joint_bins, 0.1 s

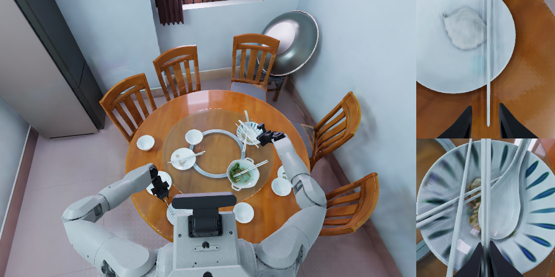R joints -50 -44 59 51 -41 -24 34, 793 -385 132, 55 39 -74, 57 -82 0, 7. L joints 53 53 -87 -87 2 -33 76, 430 225 63, -49 -27 -83, -48 88 -1, 26. Camera -82 3 1459, 56 -3 -83, -6 -100 0

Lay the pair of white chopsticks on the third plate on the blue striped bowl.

129 129 128 127 128 130 128 0 127 126 128 131 127 126 127 78
